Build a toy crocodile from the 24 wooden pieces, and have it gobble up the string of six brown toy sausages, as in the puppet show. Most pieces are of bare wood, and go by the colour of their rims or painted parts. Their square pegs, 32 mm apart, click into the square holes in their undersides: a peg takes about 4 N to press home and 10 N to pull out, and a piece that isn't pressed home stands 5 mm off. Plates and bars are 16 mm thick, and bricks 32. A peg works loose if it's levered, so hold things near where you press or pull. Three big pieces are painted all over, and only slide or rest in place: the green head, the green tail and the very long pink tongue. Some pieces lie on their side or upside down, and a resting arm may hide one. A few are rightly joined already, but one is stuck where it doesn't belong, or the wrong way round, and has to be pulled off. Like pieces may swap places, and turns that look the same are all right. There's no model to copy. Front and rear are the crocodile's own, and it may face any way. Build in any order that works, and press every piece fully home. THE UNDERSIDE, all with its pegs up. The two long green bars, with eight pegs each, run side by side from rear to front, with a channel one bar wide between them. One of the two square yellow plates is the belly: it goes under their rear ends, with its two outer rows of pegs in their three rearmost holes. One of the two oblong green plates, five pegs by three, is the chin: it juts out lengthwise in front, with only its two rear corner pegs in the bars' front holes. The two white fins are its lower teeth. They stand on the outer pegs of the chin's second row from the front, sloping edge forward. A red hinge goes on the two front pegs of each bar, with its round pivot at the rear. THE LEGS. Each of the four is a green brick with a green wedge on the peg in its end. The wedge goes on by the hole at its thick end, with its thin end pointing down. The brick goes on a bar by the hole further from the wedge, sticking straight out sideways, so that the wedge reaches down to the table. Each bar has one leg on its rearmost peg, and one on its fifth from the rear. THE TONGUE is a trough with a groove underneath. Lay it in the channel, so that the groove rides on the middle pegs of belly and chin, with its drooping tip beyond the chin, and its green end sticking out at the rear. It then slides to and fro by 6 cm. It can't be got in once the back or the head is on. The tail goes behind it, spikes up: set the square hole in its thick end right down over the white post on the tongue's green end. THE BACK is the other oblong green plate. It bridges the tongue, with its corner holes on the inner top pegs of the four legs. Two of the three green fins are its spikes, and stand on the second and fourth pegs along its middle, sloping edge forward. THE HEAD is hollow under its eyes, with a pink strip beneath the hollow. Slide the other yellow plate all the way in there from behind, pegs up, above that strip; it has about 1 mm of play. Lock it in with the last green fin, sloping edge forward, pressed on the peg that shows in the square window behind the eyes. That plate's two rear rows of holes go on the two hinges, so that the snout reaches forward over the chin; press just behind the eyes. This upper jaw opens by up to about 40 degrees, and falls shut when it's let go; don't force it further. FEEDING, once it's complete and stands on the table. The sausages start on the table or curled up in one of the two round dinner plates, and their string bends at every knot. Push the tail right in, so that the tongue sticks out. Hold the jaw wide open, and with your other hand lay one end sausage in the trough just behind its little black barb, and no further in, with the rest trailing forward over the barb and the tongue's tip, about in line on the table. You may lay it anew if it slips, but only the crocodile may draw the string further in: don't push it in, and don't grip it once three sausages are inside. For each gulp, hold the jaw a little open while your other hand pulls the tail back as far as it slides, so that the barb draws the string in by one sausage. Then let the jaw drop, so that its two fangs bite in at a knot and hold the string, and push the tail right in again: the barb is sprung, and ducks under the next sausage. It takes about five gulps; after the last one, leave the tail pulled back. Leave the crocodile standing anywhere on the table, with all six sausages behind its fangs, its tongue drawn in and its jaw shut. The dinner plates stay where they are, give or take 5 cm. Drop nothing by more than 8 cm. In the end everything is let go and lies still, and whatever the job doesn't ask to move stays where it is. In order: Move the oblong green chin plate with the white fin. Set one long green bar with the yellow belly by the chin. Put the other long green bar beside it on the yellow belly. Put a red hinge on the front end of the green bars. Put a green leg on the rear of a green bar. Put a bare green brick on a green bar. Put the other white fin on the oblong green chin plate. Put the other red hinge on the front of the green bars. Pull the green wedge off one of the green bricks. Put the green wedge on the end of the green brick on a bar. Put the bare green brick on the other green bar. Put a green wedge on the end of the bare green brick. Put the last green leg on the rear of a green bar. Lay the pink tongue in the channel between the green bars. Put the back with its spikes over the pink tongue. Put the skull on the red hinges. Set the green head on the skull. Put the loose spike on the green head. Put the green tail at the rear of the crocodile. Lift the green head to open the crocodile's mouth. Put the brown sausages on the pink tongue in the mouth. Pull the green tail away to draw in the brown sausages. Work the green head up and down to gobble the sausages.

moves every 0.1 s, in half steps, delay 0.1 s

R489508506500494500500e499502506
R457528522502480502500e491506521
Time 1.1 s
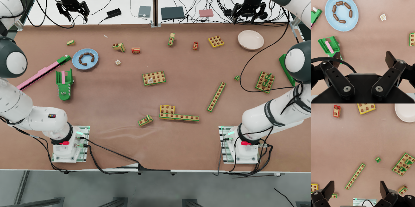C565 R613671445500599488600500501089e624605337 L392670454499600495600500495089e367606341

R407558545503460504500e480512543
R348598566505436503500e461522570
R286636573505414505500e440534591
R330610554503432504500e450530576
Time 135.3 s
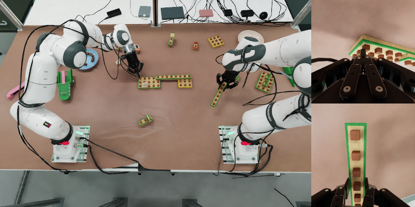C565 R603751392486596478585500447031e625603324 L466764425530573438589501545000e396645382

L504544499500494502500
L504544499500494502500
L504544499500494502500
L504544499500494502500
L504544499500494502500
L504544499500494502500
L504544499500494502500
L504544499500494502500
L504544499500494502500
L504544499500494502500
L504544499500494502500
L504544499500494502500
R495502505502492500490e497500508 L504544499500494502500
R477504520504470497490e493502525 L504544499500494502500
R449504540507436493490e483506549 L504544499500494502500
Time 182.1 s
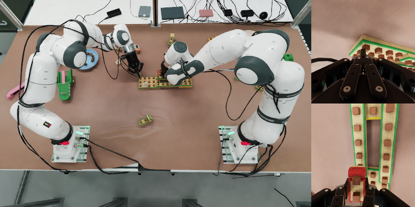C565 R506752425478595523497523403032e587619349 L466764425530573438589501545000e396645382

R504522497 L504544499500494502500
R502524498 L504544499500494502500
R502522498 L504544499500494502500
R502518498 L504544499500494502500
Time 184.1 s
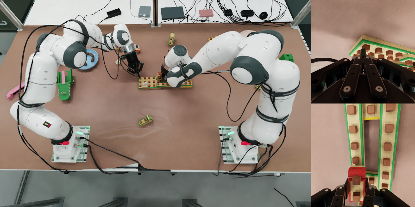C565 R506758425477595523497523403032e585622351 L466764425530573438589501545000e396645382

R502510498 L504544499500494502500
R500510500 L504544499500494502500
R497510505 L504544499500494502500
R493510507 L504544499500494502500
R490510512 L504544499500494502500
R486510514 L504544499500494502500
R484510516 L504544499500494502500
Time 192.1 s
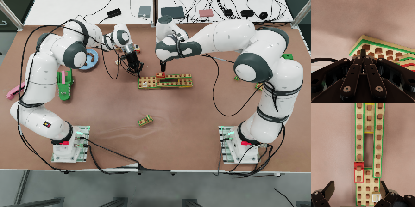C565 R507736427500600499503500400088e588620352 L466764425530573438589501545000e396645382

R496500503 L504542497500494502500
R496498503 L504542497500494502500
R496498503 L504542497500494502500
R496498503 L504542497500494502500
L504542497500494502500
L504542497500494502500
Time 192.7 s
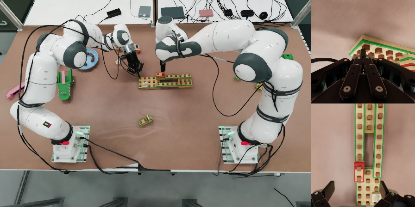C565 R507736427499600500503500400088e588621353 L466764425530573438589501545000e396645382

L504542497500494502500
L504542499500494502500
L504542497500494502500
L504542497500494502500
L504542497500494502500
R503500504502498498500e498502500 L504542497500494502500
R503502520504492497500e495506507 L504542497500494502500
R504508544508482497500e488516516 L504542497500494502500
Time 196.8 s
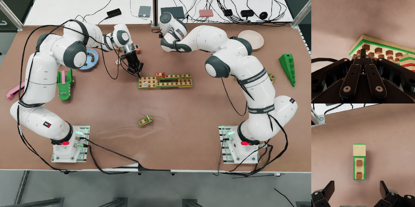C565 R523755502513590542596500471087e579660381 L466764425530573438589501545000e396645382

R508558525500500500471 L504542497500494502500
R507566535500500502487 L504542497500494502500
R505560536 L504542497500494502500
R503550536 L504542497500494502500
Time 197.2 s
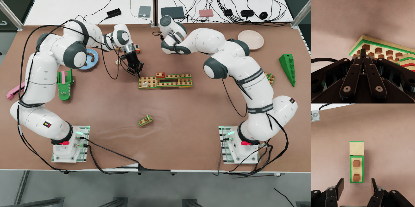C565 R525763504514589542596498471058e579665382 L466764425530573438589501545000e396645382

R500528528 L504542497500494502500
R497512519 L504542497500494502500
R494500513 L504542497500494502500
R495496507 L504542497500494502500
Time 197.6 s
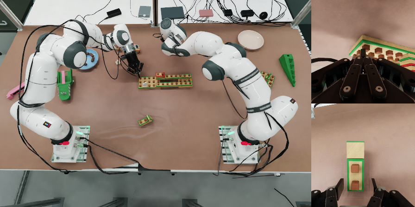C565 R525768507514589543596499471058e579671384 L466764425530573438589501545000e396645382

R497496507 L504542497500494502500
R499498504 L504542497500494502500
R500500502496500503460 L504542497500494502500
R500504498496500503460 L504542497500494502500
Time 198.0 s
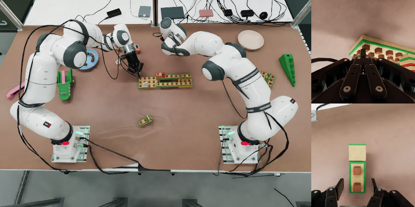C565 R525766508514589544596500471056e579672384 L466764425530573438589501545000e396645382

R499504496496498501460 L504542497500494502500
R497504494496498501460 L504542497500494502500
R497502494496498501469 L504542497500494502500
R497502494496500501469 L504542497500494502500
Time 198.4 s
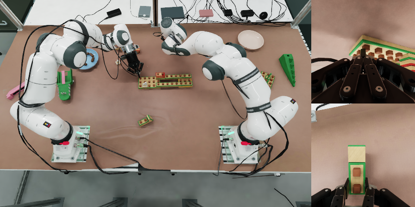C565 R525767508513589543596500471032e580672385 L466764425530573438589501545000e396645382

R497504494498500500469 L504542497500494502500
R497504496 L504542497500494502500
R497504496 L504542497500494502500
R497504496 L504542497500494502500
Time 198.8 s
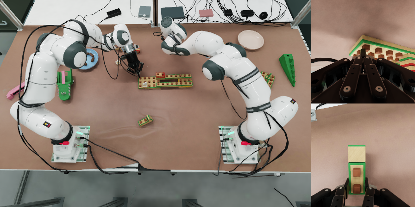C565 R525767508513590543596500471032e580672385 L466764425530573438589501545000e396645382

R499502496 L504542497500494502500
R499494496 L504542497500494502500
R499484496 L504542497500494502500
R499454496 L504542497500494502500
R500426498 L504542497500494502500
R502392498 L504542497500494502500
R503368495 L504542497500494502500
R507392493 L504542497500494502500
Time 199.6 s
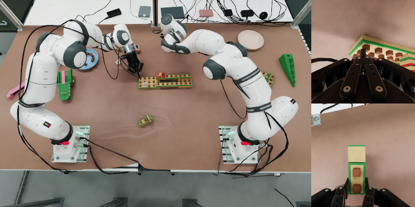C565 R524758509512590543596501472032e580669384 L466764425530573438589501545000e396645382

R508428489 L504542497500494502500
R510464488 L504542497500494502500
R512488488 L504542497500494502500
R512494488 L504542497500494502500
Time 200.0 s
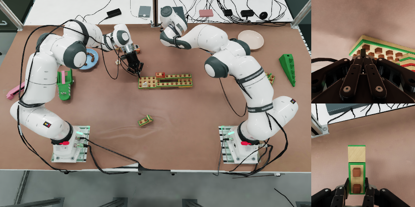C565 R524750508512590543596501472032e581664383 L466764425530573438589501545000e396645382

R511490490 L504542497500494502500
R509486493 L504542497500494502500
R509484495 L504542497500494502500
R508488497 L504542497500494502500
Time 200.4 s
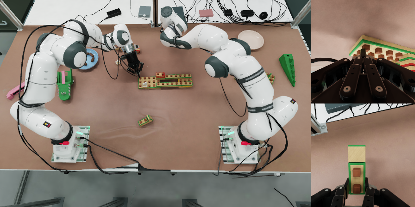C565 R524749507512590542596500472032e581663383 L466764425530573438589501545000e396645382

R508494499 L504542497500494502500
R504500501 L504542497500494502500
R503504504 L504542497500494502500
R499504506 L504542497500494502500
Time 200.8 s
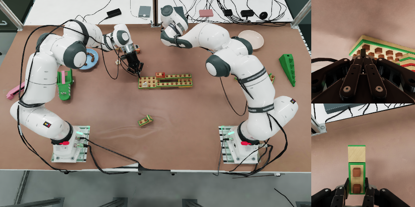C565 R525748506513590542596499471032e581661382 L466764425530573438589501545000e396645382

R499502506 L504542497500494502500
R499500506 L504542497500494502500
R499500506 L504542497500494502500
R499500504 L504542497500494502500
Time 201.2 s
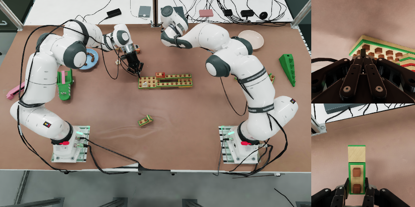C565 R525748507513590542596500472032e581660382 L466764425530573438589501545000e396645382

R499502504 L504542497500494502500
R499502504 L504542497500494502500
R499502504 L504542497500494502500
R499502504 L504542497500494502500
R499502504 L504542497500494502500
R499502504 L504542497500494502500
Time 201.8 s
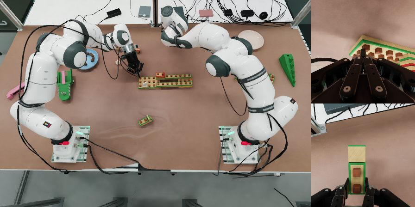C565 R525748507513590542596500471032e581661382 L466764425530573438589501545000e396645382

R499502504 L504542497500494502500
R499502504 L504542497500494502500
R499500504 L504542497500494502500
R499500504 L504542497500494502500
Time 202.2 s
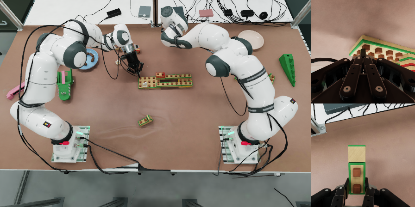C565 R525749507513590542596500471032e581661382 L466764425530573438589501545000e396645382

L504542497500494502500
L504542497500494502500
L504542497500494502500
R502500498e502498500 L504542497500494502500
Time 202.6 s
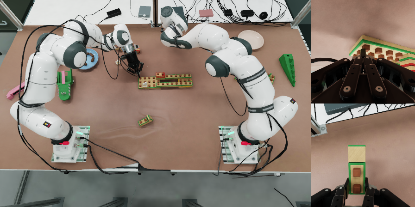C565 R525749507513589543596500471032e581661382 L466764425530573438589501545000e396645382

R501502492496498503490e504488499 L504542497500494502500
R499502480493494505490e507476495 L504542497500494502500
R499504464487490510490e511458490 L504542497500494502500
R498506446484486512490e518436485 L504542497500494502500
R499506423478482517490e525414476 L504542497500494502500
R504498400475480520490e532392469 L504542497500494502500
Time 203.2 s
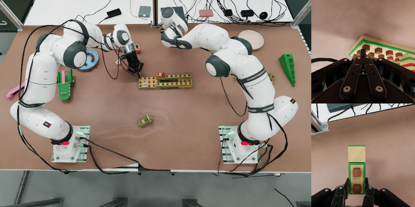C565 R524751505509590542597502475032e581658381 L466764425530573438589501545000e396645382

R507492380471478524490e541374460 L504542497500494502500
R513486361471478524490e547362449 L504542497500494502500
R520482346473476526490e554356440 L504542497500494502500
R529482332477478525490e561354431 L504542497500494502500
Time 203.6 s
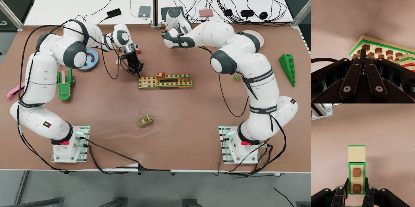C565 R524751494496594533598509484032e585647378 L466764425530573438589501545000e396645382

R539482321479478525490e566356422 L504542497500494502500
R552482311483480523490e571360415 L504542497500494502500
R565482307487482520490e576366408 L504542497500494502500
R578482307488484518490e579374402 L504542497500494502500
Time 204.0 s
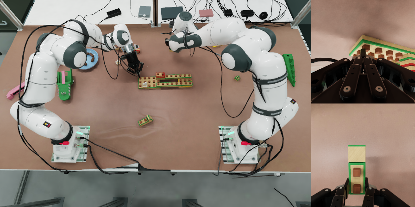C565 R527751475484595526598519492032e591632370 L466764425530573438589501545000e396645382

R590484307492486515490e578384398 L504542497500494502500
R599484314495486511490e578396396 L504542497500494502500
R606486321499488508490e578406396 L504542497500494502500
R607488331499490506490e574418399 L504542497500494502500
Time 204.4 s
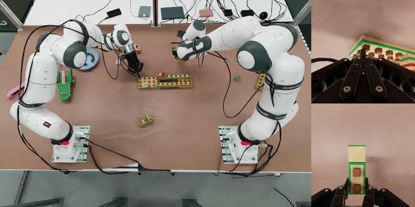C565 R538751453478595523597524497032e599620359 L466764425530573438589501545000e396645382

R607490345501492504490e569430403 L504542497500494502500
R602492362502494500490e564440410 L504542497500494502500
R590492380e555450419 L504542497500494502500
R575490400e547460431 L504542497500494502500
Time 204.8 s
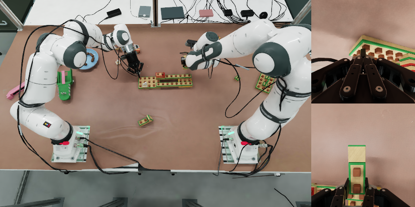C565 R551752437477595523597523500032e605612350 L466764425530573438589501545000e396645382

R558488423e538470442 L504542497500494502500
R541486446e530478455 L504542497500494502500
R527486462 L504542497500494502500
R520486469 L504542497500494502500
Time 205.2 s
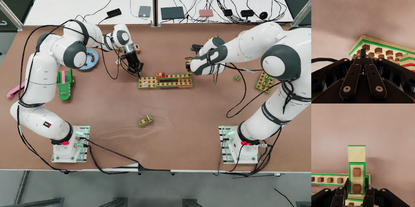C565 R556752431477595523597523500032e608610346 L466764425530573438589501545000e396645382

R516488471 L504542497500494502500
R516488473 L504542497500494502500
R516488473 L504542497500494502500
R517488475 L504542497500494502500
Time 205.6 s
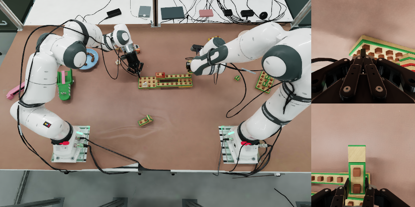C565 R556752430477595523597524501032e609609345 L466764425530573438589501545000e396645382

R513490480 L504542497500494502500
R508492489 L504542497500494502500
R501496496 L504542497500494502500
L504542497500494502500
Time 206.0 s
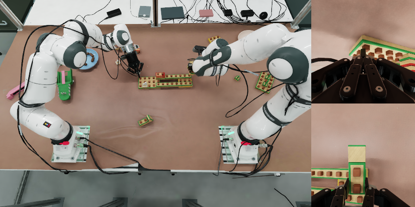C565 R558750427476594523597524501032e610608342 L466764425530573438589501545000e396645382

R497506505 L504542497500494502500
R497506505 L504542497500494502500
R497506505 L504542497500494502500
R497506505 L504542497500494502500
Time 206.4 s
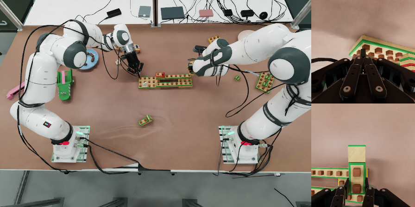C565 R558750426476594523597524501032e611608342 L466764425530573438589501545000e396645382

R497506505 L504542497500494502500
R497506505 L504542497500494502500
R497506505 L504542497500494502500
R497506505 L504542497500494502500
R497506505 L504542497500494502500
R497506505 L504542497500494502500
R497504505 L504542497500494502500
L504542497500494502500
L504542497500494502500
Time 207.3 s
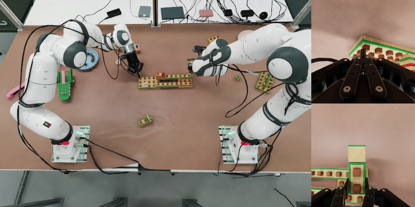C565 R558751427476594523597524501032e610608343 L466764425530573438589501545000e396645382

L504542497500494502500
L504542497500494502500
L504542497500494502500
R502506498502500500490 L504542497500494502500
R501512496 L504542497500494502500
R503518495 L504542497500494502500
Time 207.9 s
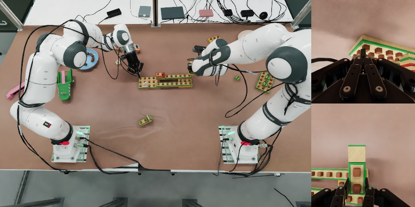C565 R558751427476594523597524501032e609609343 L466764425530573438589501545000e396645382

R503524493 L504542497500494502500
R505526495 L504542497500494502500
R506524497 L504542497500494502500
R506520499 L504542497500494502500
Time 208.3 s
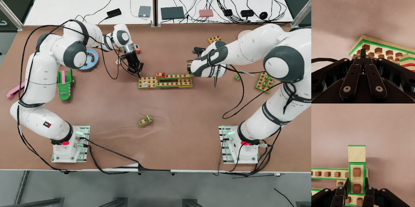C565 R558755426476594523597524501032e608609345 L466764425530573438589501545000e396645382

R504512501 L504542497500494502500
R503506504 L504542497500494502500
R501502504 L504542497500494502500
L504542497500494502500
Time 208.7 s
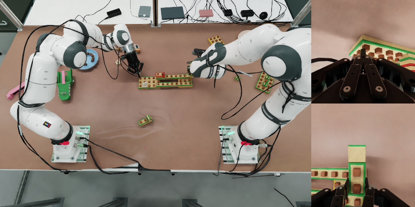C565 R558756426477594523597524501032e607610346 L466764425530573438589501545000e396645382

L504542497500494502500
L504542497500494502500
L504542497500494502500
L504542497500494502500
L504542497500494502500
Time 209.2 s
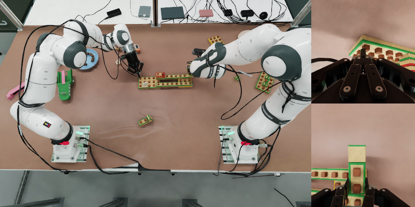C565 R558756427476594523597524501032e607610347 L466764425530573438589501545000e396645382

L504542497500494502500
L504542497500494502500
R500506500 L504542497500494502500
R500512500 L504542497500494502500
R500516500 L504542497500494502500
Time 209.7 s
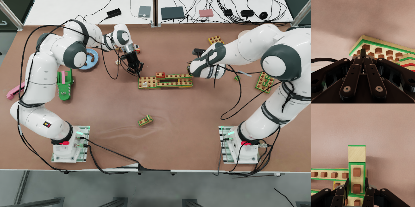C565 R558757427476594524597524501032e607610347 L466764425530573438589501545000e396645382

R500520500 L504542497500494502500
R500516502 L504542497500494502500
R500510502 L504542497500494502500
R497510505 L504542497500494502500
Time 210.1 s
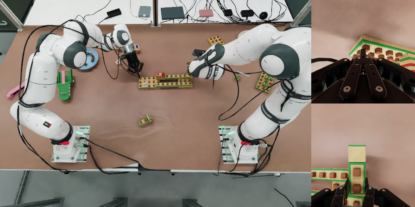C565 R558758427476594524597524501032e607611348 L466764425531573438589501545000e396645382

R491510507 L504542497500494502500
R488510512 L504542497500494502500
R486510512 L504542497500494502500
R484512512 L504542497500494502500
